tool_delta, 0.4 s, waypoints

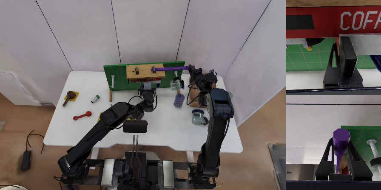R 278 734 704, -33 0 94, 1 100 1, 22. L 18 816 658, -7 0 100, 100 0 7, 4. Camera 992, 0 82 57, 100 0 0

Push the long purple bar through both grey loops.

R426498519501500500478 L500500500500500500496
